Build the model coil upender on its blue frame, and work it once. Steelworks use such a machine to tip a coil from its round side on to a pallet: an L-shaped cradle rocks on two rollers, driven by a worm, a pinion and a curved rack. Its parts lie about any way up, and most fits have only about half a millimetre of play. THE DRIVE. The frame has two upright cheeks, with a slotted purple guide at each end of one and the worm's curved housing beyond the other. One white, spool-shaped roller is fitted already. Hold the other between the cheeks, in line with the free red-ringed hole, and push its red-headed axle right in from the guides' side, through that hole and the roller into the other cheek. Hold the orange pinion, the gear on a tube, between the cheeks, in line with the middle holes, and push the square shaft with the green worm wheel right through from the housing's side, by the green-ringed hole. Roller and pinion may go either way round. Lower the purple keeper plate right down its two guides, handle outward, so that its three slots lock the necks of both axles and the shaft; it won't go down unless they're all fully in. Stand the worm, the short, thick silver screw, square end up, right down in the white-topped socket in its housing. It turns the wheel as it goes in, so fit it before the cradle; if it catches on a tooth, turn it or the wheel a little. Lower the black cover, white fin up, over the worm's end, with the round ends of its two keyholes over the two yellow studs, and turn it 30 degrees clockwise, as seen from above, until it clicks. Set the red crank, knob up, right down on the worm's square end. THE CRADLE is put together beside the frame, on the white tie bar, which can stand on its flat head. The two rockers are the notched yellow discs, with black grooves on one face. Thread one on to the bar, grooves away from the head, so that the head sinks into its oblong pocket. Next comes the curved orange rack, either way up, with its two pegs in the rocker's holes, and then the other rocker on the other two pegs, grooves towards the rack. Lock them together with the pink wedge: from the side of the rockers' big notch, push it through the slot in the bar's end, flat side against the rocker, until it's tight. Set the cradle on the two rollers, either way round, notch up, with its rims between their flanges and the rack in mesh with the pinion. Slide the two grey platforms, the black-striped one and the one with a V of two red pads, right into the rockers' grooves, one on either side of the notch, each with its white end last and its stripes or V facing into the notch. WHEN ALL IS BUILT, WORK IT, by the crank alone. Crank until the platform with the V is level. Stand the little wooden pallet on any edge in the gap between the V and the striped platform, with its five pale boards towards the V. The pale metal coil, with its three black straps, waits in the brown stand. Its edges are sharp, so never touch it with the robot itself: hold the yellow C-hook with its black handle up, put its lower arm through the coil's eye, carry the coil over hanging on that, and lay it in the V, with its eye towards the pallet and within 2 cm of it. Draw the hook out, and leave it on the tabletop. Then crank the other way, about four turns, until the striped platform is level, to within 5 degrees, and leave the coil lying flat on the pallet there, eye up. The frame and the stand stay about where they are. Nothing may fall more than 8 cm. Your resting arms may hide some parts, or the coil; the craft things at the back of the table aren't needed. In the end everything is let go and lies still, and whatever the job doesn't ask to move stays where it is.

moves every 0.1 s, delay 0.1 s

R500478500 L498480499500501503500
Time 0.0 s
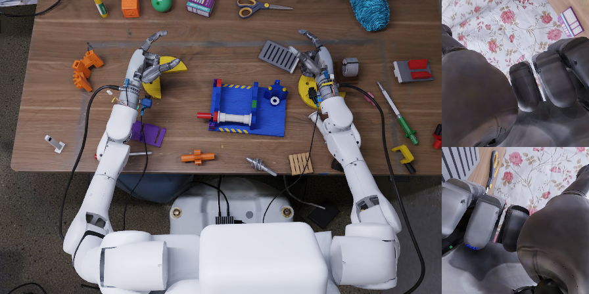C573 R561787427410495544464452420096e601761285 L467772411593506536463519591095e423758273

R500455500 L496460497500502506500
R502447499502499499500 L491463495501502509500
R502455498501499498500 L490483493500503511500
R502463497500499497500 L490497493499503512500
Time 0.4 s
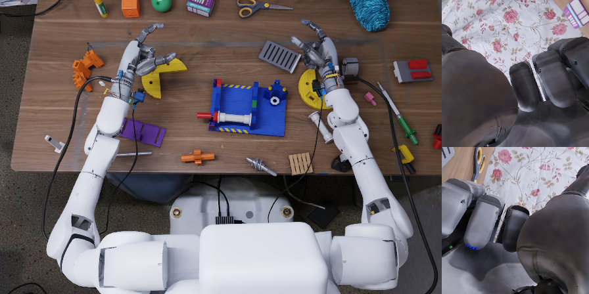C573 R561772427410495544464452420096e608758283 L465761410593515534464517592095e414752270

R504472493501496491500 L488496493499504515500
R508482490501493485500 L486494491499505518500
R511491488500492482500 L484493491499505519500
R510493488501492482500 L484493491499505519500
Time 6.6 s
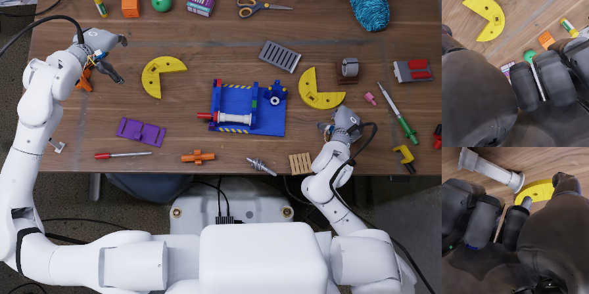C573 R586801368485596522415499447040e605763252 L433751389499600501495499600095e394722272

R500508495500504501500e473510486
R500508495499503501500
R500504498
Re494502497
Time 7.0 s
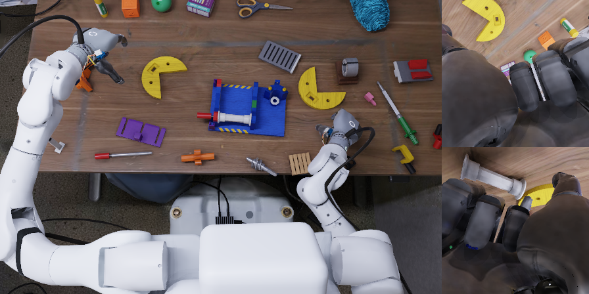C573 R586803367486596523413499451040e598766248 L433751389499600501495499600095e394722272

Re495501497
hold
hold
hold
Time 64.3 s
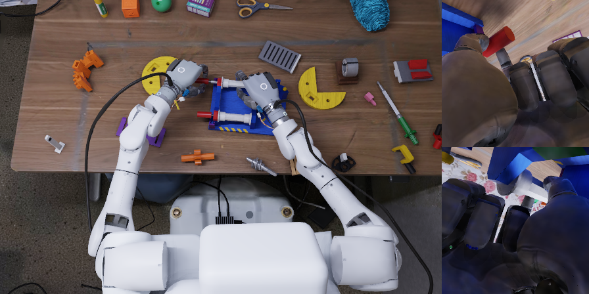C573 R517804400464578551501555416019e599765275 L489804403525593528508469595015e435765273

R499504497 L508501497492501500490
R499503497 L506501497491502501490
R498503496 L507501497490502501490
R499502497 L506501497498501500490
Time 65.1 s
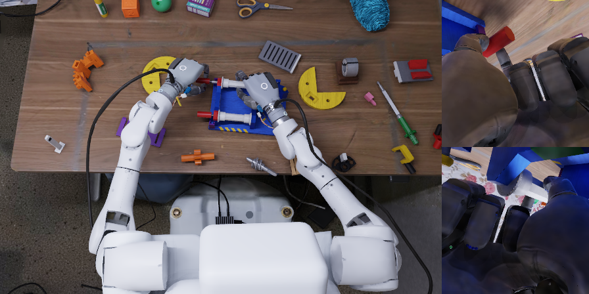C573 R517804400463579549500553415019e599765275 L490804403524594524508473596015e436764274

R499505499 L506501496509501498490
R499504498 L506501496501502499490
R499503497 L506501496493502500490
R499503497 L505501497494502501490
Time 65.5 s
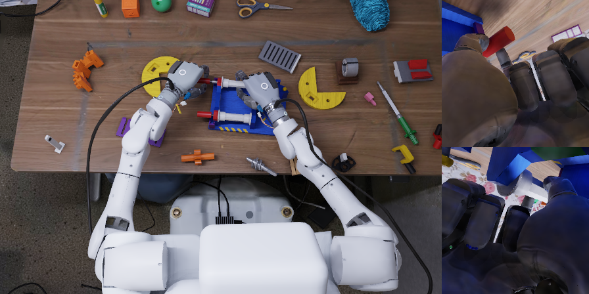C573 R517804400462578549500553415019e599765275 L490804403525592531508466594015e435765271

R499503498 L505501497
R499503498 L505502497
R499503498 L505502497
R499503498 L505502497
R499503498 L505502497
R499503498 L505502497
R499503498 L504501497
R499503498 L504501497
R499503498 L504502497
R499503498 L504502497
R499503498 L504502497
R499503498 L504502497
R499503498 L505501497
R499503498 L505501497
R499503498 L504501497
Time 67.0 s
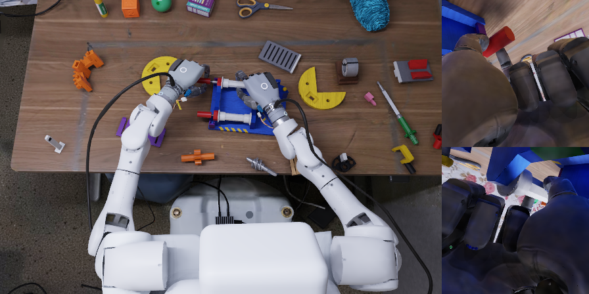C573 R517804400462579549500553415019e599765275 L490804403525593528509469595015e435765273

R499503498 L503501497
R499503498 L503501497
R499503498 L503501497
R499503498 L503501498
R499503498 L503501498
R499503498 L503501498
R499503498 L502501498
R499503498 L502501498
R499503498 L502501498
R499503498 L502501498
R499503498 L502501498
R499503498 L502501498
R499503498 L502501499
R499503498 L501501499
R499503498 L501501499
R499503499
R499503499
R499503498
R499503498
R499503499
R499503499
R499503498
R499503499499500501490 L503501499
R500503499 L504501499
R500503499 L506501498
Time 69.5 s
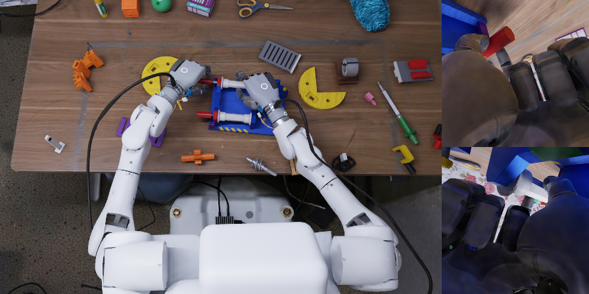C573 R517804400462578549499553415019e599765275 L492804402525593528509469595015e436765273

R500503499 L505501499
R500503499 L504502499
R500503499 L504502499
R500503499 L506502499
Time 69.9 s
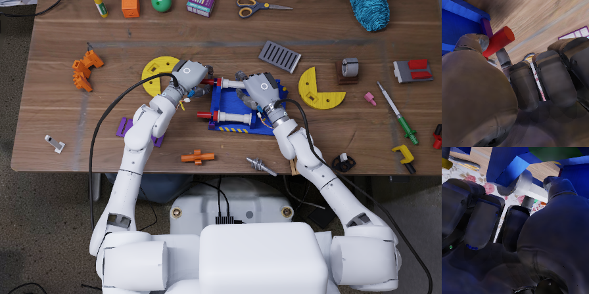C573 R517804400462578549499553415019e599765275 L493804402525593528509469595015e436765273

R500503499 L507501499
R500503499 L504501499
R500503499 L506501499
R500503499 L505501499
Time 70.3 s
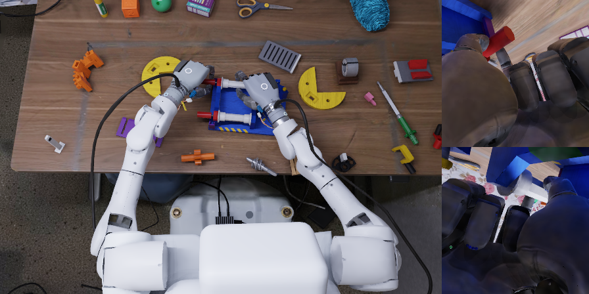C573 R517804400462578549499553415019e599765275 L494804402525593528509469595015e437765273

R500503499 L505501499
R500503499 L505501499
R500503499 L505501499
R500503499 L505501499
R500503499 L505501499
R500503499 L505501499
R500503499 L505501499
R500503499 L505501499
R500503499 L505501499
R500503499 L505501499
R500503499 L505501499
R500503499 L505501499
R500503499498500500514 L505501499500500500514
R500503499498500500507 L505501499500500500507
R500503499 L505501499
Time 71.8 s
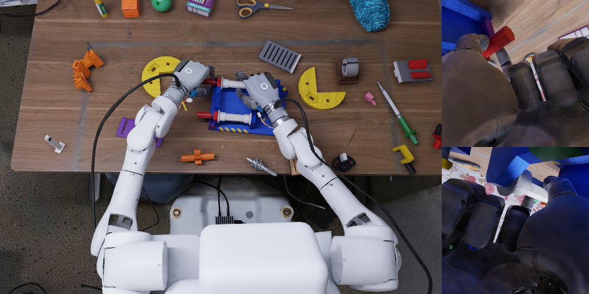C573 R517804400462579549499552415019e599765275 L494804402524593528509469595015e437765273

R504504501 L498503500
R505505501 L495504501
R505505501 L495503501
R505505501499502500513 L495503501500499501514
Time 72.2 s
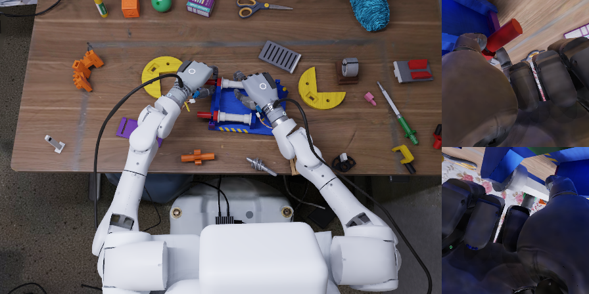C573 R516804399461579548500552415023e599765275 L497803401526592528510468594019e438766273

R505505501499502500513 L495503501500499501514
R505503502500501500507 L495503502500498501506
R506501504 L494502503
R506500504 L495501503
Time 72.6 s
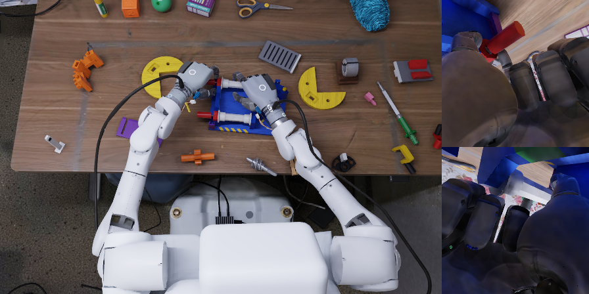C573 R515805399460579547500551414034e598765274 L497804401525593528510469594030e438766272

R506499504 L494500503
R506499504 L494500503
R506499503 L494500503
R506499503 L494500503
R509494500 L493493502
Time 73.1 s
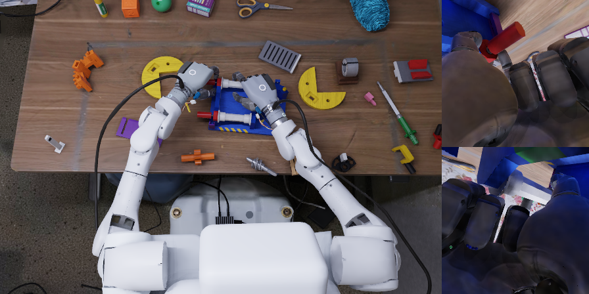C573 R515805399460579547500551414034e599765274 L497804401525593528510469595030e438766272

R512488497 L493485501
R519477491 L492471498
R524468486 L490461496
R519477493 L491473500
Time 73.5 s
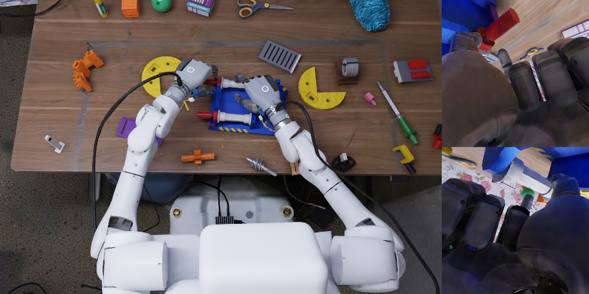C573 R517801395460579546501551414034e602764271 L496799400525593527509470595030e437765271

R512491501 L494490502
R509499504 L496501501
R509499505 L496500502
R509498505 L496500502
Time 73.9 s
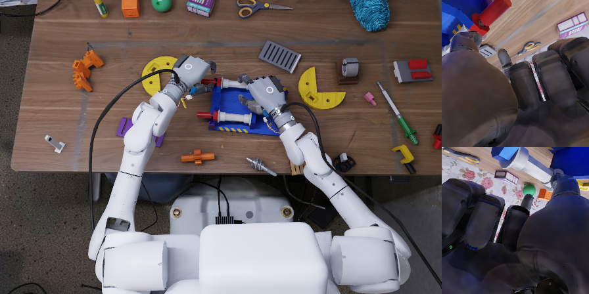C573 R519795392460579547501551414034e605763267 L495792399525593528509469595030e436765270

R509498506 L496500502
R509498506 L496500502
R509498506 L496500502
R509498506 L497500502
R509498506 L498500501
R506499504
R504499503
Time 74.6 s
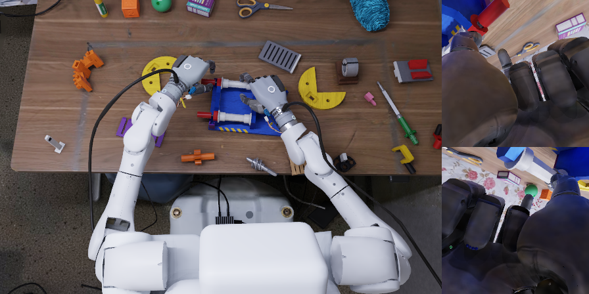C573 R521795393461579547500551414034e605763267 L494792399525593528509469595030e436765271

R502499502
R502499501
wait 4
L498498486497499500500
L495495471495498499500
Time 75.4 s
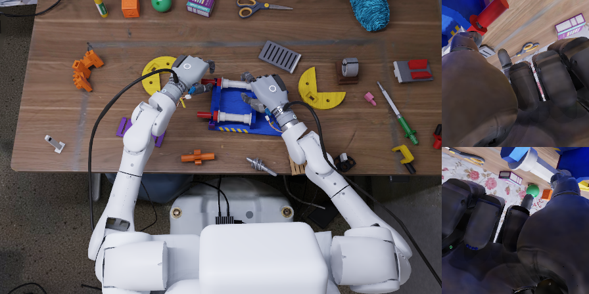C573 R522795393461579548499552414034e605763268 L494792399524593528508470595030e435765269

L497494467496498499500
L496499466496497500500
L496502464495497500500
L496503466495497500500
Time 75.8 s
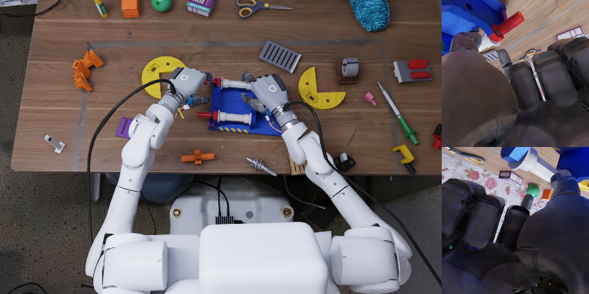C573 R522795393461579548499552414034e605763268 L492790386524594523504476597030e435766259

L496504466495497499505
L496506464495497499505
L497507466495498500500
L496507466495498500500
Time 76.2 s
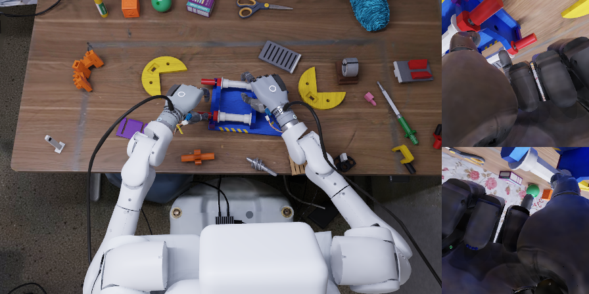C573 R522795393461579548499552414034e605763268 L491792375524595518500482598033e434765249

L495508464495497500500
L496509466495497500500
L497510466494497499500
L496510466495497499500
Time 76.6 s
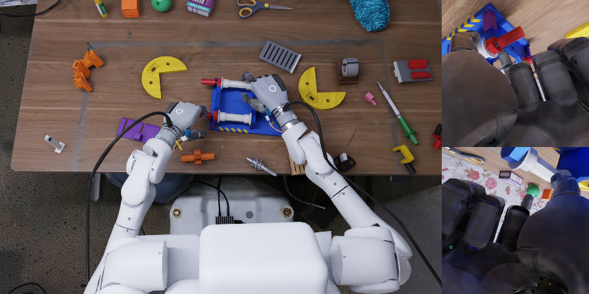C573 R522795393461579548499552414034e605763268 L489795360523597511496489599033e434763236

L496511469495497500500
L499507480497499500500
L500506485498499499500
L499507485498499499500
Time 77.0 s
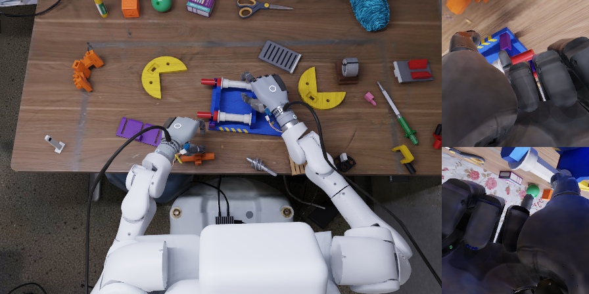C573 R522795393461579548499552414034e605763268 L488798351523597507493494600033e435760227

L499508485
L499506488498499500500
L499504490
L500503492
